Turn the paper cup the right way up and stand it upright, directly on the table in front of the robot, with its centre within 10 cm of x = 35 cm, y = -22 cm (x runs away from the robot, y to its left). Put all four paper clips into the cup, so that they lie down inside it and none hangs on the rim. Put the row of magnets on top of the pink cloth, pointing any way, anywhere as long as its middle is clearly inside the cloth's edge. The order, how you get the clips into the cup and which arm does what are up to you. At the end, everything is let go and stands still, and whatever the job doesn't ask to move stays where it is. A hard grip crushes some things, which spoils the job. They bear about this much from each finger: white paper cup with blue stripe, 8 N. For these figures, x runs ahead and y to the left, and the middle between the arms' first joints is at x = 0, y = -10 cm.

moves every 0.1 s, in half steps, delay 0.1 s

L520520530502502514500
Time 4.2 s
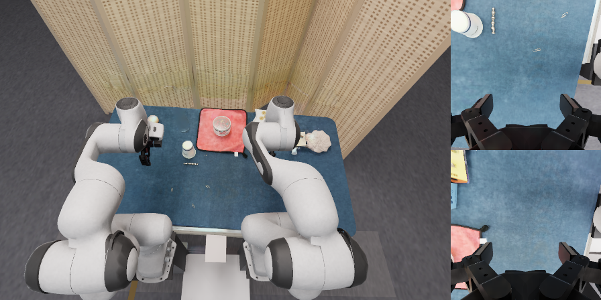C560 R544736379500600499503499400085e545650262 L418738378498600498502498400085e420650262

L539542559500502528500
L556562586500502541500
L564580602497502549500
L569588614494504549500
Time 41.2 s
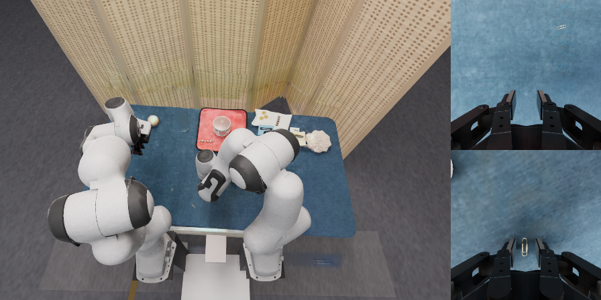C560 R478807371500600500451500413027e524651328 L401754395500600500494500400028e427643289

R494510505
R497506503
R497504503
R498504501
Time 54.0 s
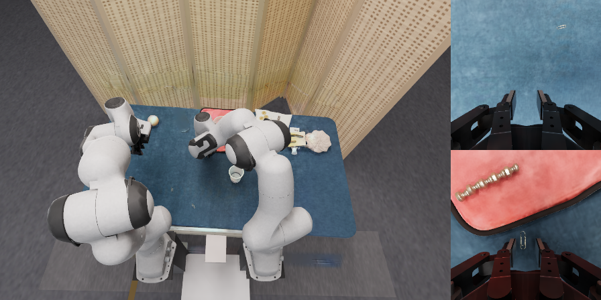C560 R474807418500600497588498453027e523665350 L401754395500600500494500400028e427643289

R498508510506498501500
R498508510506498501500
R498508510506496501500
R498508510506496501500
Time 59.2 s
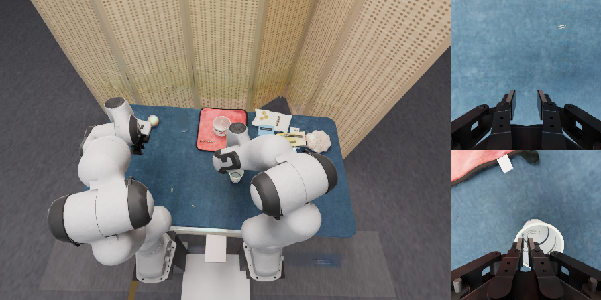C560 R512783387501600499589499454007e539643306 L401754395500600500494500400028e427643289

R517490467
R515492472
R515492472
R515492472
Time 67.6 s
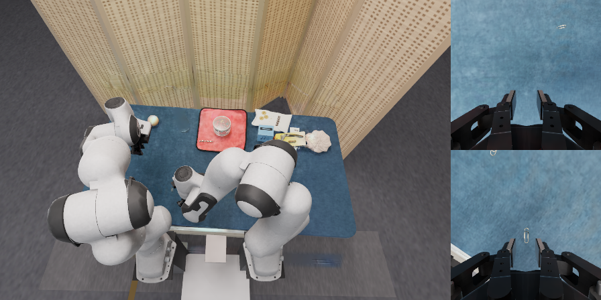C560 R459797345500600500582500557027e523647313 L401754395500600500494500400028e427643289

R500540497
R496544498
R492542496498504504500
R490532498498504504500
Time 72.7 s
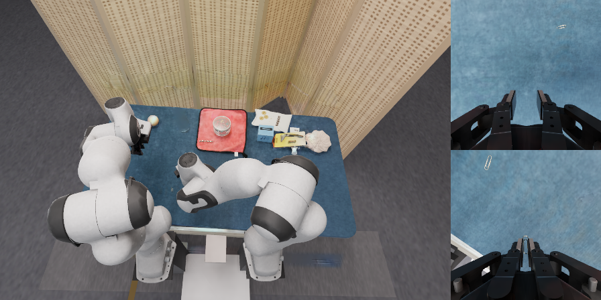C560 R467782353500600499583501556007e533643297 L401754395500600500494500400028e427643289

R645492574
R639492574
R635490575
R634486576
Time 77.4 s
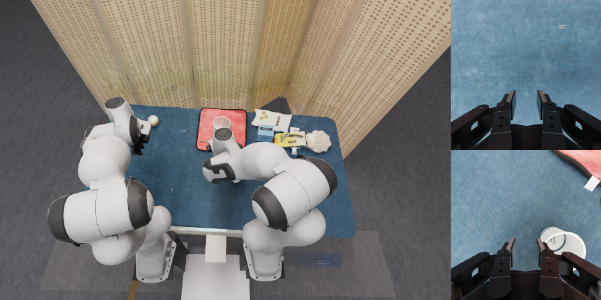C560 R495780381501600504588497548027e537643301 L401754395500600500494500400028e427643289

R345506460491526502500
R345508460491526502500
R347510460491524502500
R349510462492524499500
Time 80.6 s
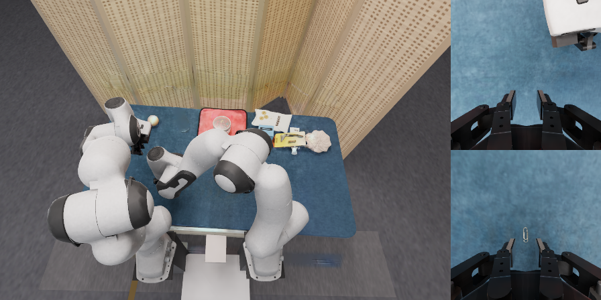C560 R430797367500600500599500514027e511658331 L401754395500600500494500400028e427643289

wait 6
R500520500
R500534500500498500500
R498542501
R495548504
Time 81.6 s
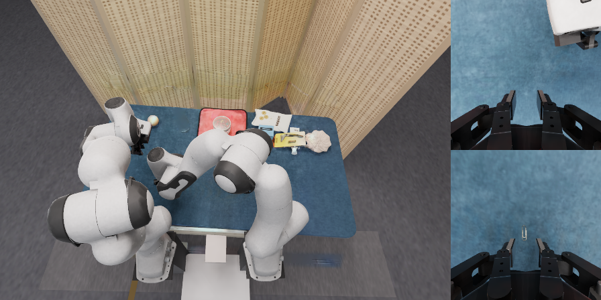C560 R431798366501600500599499515027e511658331 L401754395500600500494500400028e427643289

R489552506
R487548506
R485544504
R484540506
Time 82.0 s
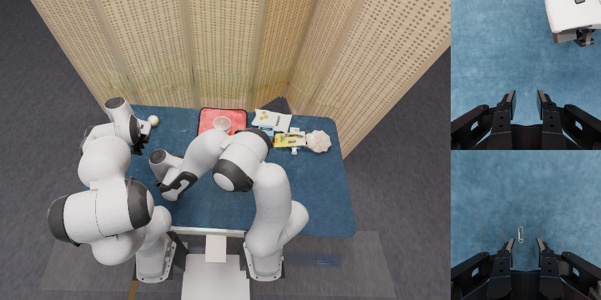C560 R433802366501600500599499516027e510659333 L401754395500600500494500400028e427643289

R482536507
R482532507
R482530507
R481530508
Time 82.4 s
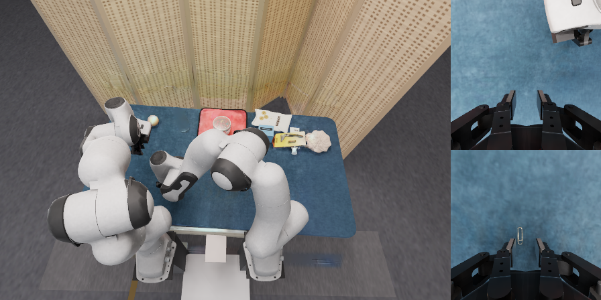C560 R433804366501600500599499516027e509660334 L401754395500600500494500400028e427643289

R481528508
R481528508
R481528508
R482528510
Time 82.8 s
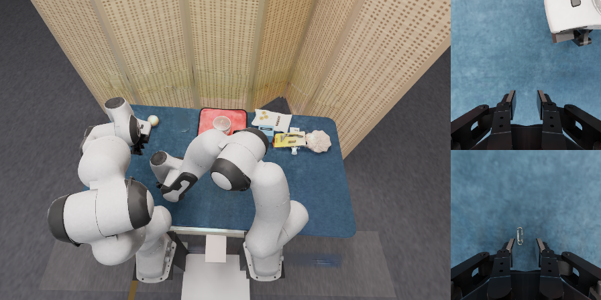C560 R433805366501600500599499516027e508661334 L401754395500600500494500400028e427643289

R482528510
R482528510
R481528508
R481528508
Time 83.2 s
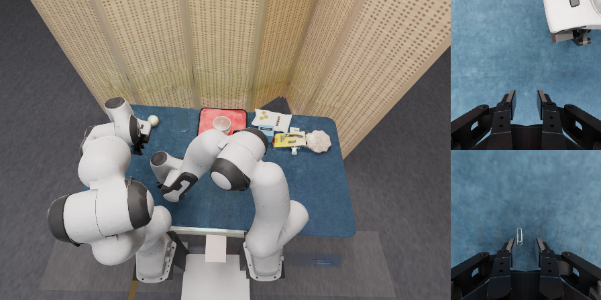C560 R433805366501600500599499516027e508661334 L401754395500600500494500400028e427643289

R481526508
R479526509
R479524509
R479524509
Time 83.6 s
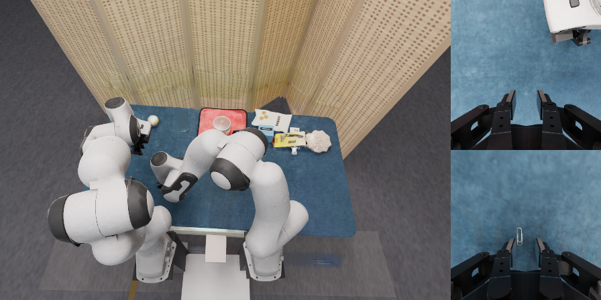C560 R433806366501600500599499516027e508661335 L401754395500600500494500400028e427643289

R481522508
R485518507
R489510506
R500500500
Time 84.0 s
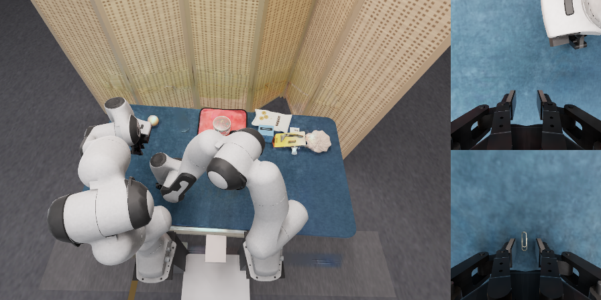C560 R431808366500600500599500516027e506663336 L401754395500600500494500400028e427643289

hold
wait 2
R500500500500500500473
R500500500500500500473
R500500500500500500474
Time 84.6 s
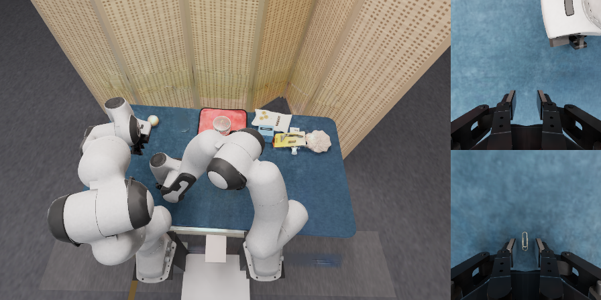C560 R431808366500600500599500515018e506663336 L401754395500600500494500400028e427643289

R506502501499500498490
R506502501499500498493
R506502501499500498493
R506502501499500498493
R506502501
R504502499
R504502499
R504502499
R504458499
R504416499
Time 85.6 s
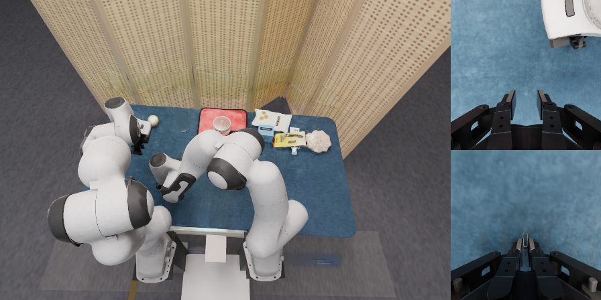C560 R430808366500600500599500515007e506663335 L401754395500600500494500400028e427643289

R511374501
R517338502
R552338506
R589356507
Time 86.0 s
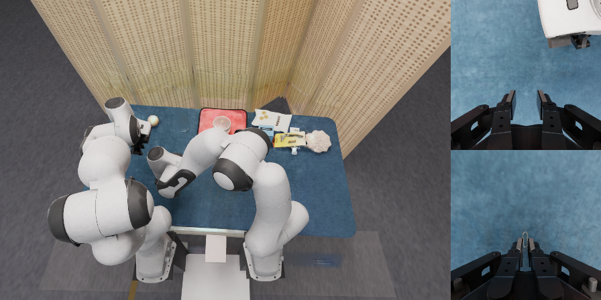C560 R431797368501600499599499514007e511658332 L401754395500600500494500400028e427643289

R629402505
R654440504
R665468501
R663478502
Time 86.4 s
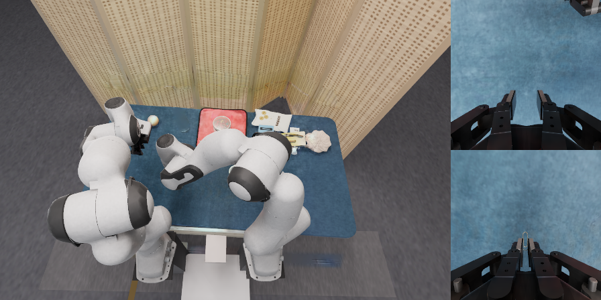C560 R446784373502600498599498515007e522650322 L401754395500600500494500400028e427643289

R656480506504498505493
R651478510507498505493
R648476512508498506493
R648476512508500506493
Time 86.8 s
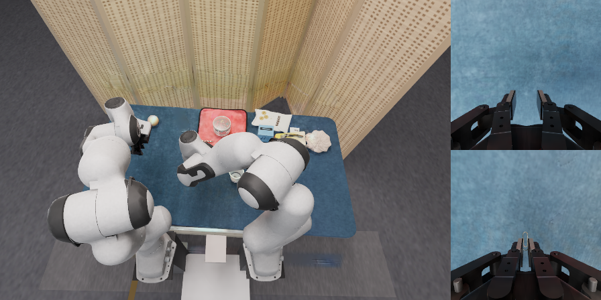C560 R468784376503600496599498515007e529646314 L401754395500600500494500400028e427643289

R648476512508500506493
R646476513508500506493
R644478513508500506493
R642478514508500506493
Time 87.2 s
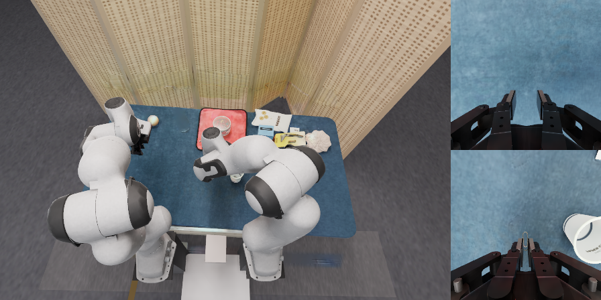C560 R490784380503600496599498515007e534644308 L401754395500600500494500400028e427643289

R628482510509500505493
R616488508509498505493
R585488502509498505493
R558490498509498505493
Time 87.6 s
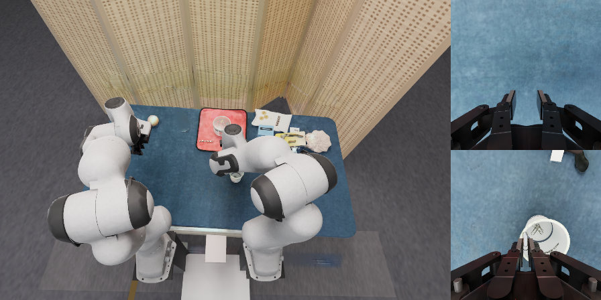C560 R510784384502600496599499514007e539643305 L401754395500600500494500400028e427643289

R532486494508498504493
R512484493510496502493
R504482492510496502493
R502482490510496502493
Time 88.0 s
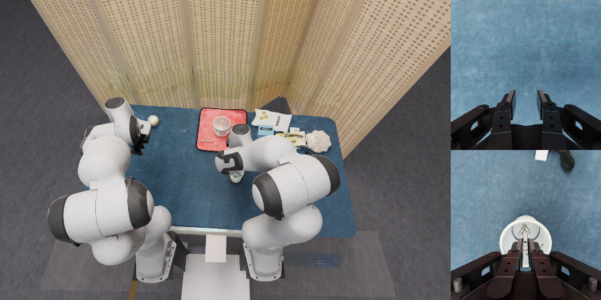C560 R515785384501600496599499514007e540643305 L401754395500600500494500400028e427643289

R502482490510496502493
R502482490510496502493
R502482490508496504493
R499482493507498502493
R497486497
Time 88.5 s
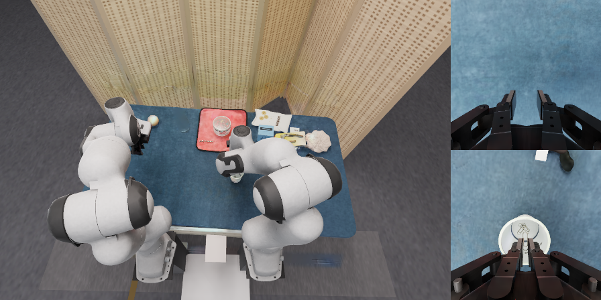C560 R516784383501600498599499516007e540642303 L401754395500600500494500400028e427643289

R496490501
R495498504
R495502504
R498506504
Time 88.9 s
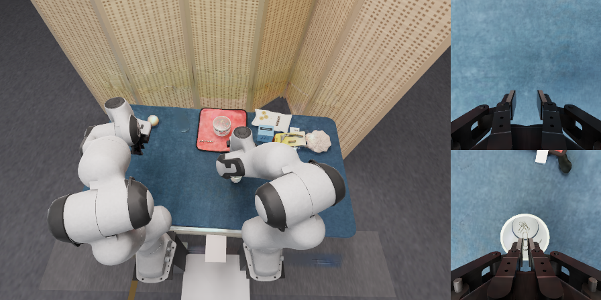C560 R516782383501600501599499516007e541642298 L401754395500600500494500400028e427643289

R498506504
R500506503
R500506503
R498506504
R498506504
R498506504
R498506504
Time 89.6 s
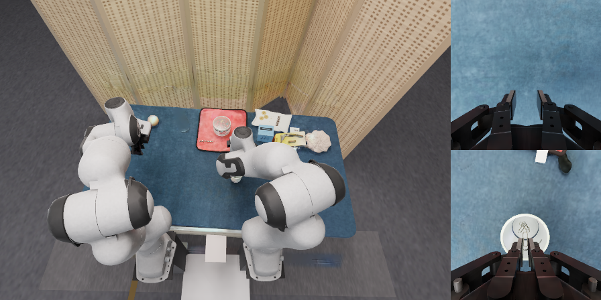C560 R516782383500600501599500516007e541642299 L401754395500600500494500400028e427643289

R498504504
R498502507
R498500507
R497498505
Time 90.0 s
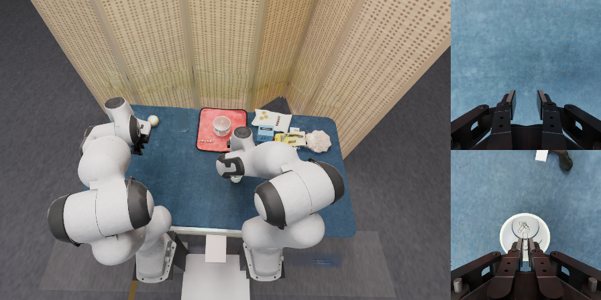C560 R516783383500600500599500516007e540642300 L401754395500600500494500400028e427643289

R498498504
hold
hold
hold
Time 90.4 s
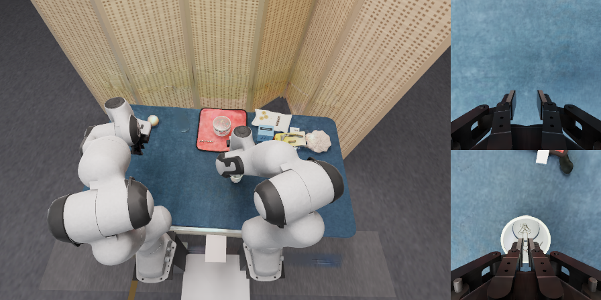C560 R515783384500600500599500516007e540642301 L401754395500600500494500400028e427643289

hold
R500524497
R500550497
R500562497
R502568493
R504556492
R505540493
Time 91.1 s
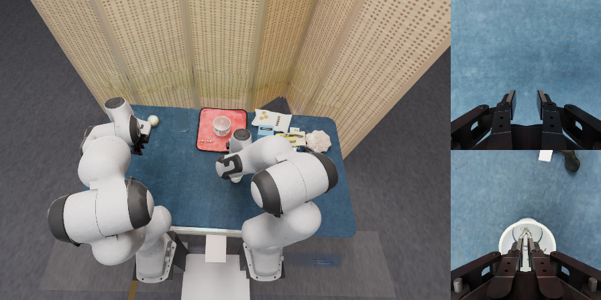C560 R515790384499600500599501516007e539643308 L401754395500600500494500400028e427643289

R505522496
R504508499
R504500499
R504498499
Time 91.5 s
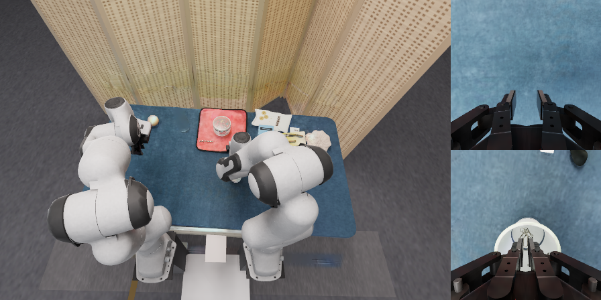C560 R515794383499600499599501515007e538644313 L401754395500600500494500400028e427643289

R504498499
R504498499
R503498497
R503498497
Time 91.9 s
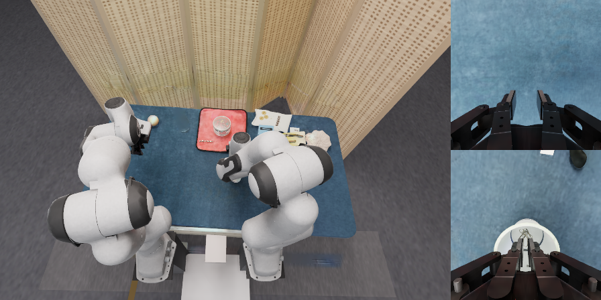C560 R515794384500600500599500516007e538644313 L401754395500600500494500400028e427643289

R502498496
R502498496
R502498496
R502498496
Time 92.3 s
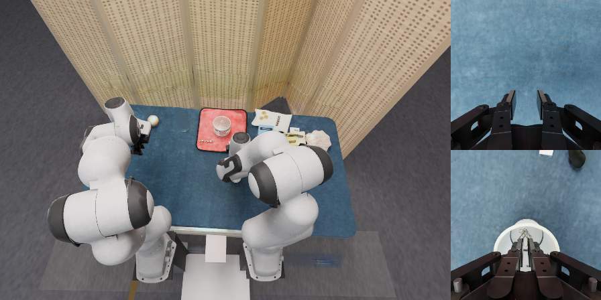C560 R515794384500600500599500516007e538644313 L401754395500600500494500400028e427643289

R502498496
R502498496
hold
R502492499500500500514
R500488500
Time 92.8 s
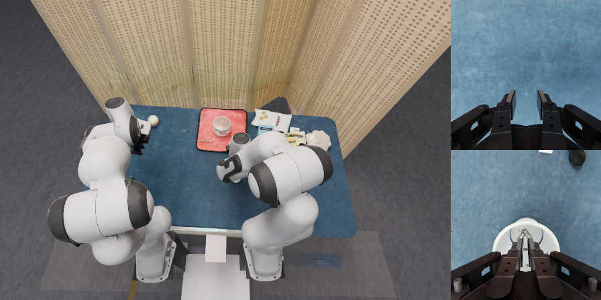C560 R515794383500600500599500516007e538644313 L401754395500600500494500400028e427643289

R500466500
R500446500500500500494
R500420497500500500490
R499400496498500501491
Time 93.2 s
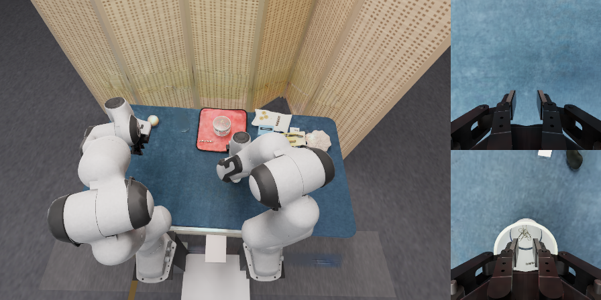C560 R515792384501600500599499516016e539644310 L401754395500600500494500400028e427643289

R498400494
R495408494
R491432495498500504534
R488454495497500505534
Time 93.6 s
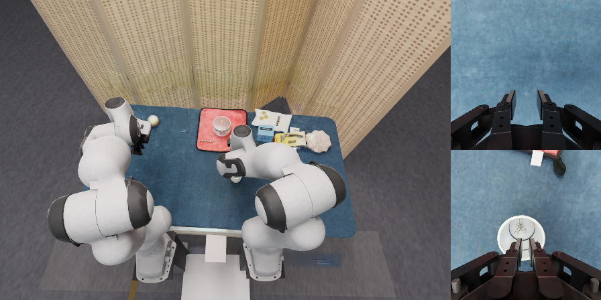C560 R517779384503600502599497515011e541642297 L401754395500600500494500400028e427643289

R485476494495500507533
R484490493492500506520
R484496493492500506508
R484496493492500506500
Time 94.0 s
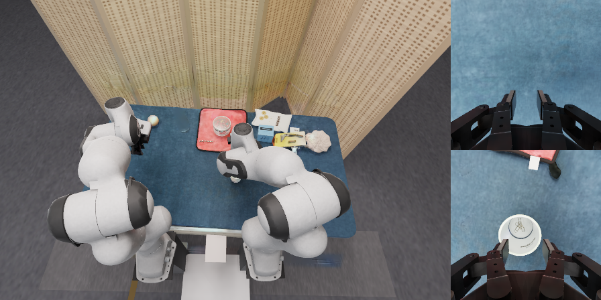C560 R517775384503600503599497515045e542642292 L401754395500600500494500400028e427643289

R482496494492500506500
R482496494492500506500
R483494498495498507500
R486494502497496505500
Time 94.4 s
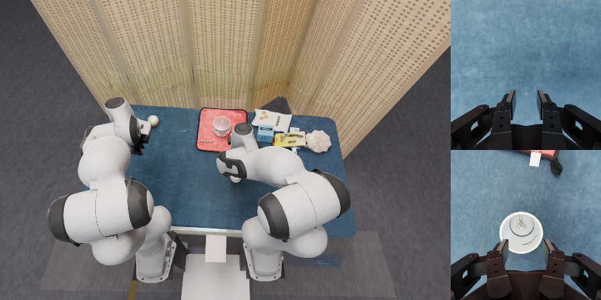C560 R517775383502600501599498514045e542642292 L401754395500600500494500400028e427643289

R493496504
R497498503
hold
hold
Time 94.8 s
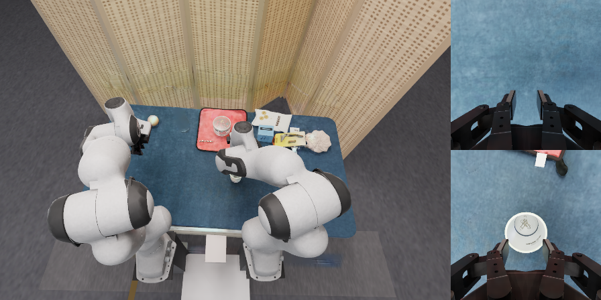C560 R515774383500600500599500516045e542642292 L401754395500600500494500400028e427643289

hold
hold
hold
hold
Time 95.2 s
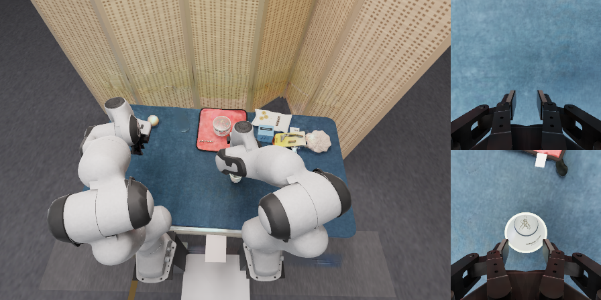C560 R515774383500600500599500516045e542642292 L401754395500600500494500400028e427643289

hold
hold
hold
hold
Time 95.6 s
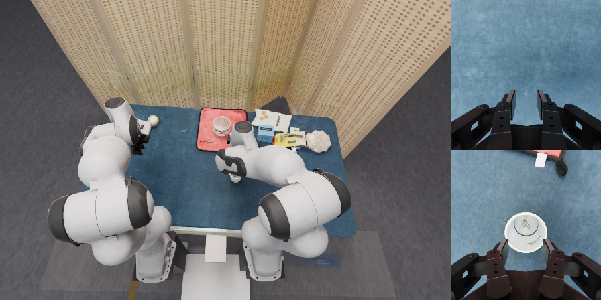C560 R515774383500600500599500516045e542642292 L401754395500600500494500400028e427643289

hold
hold
hold
hold
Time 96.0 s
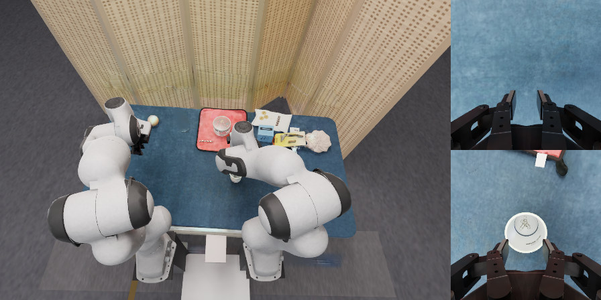C560 R515774383500600500599500516045e542642292 L401754395500600500494500400028e427643289

done
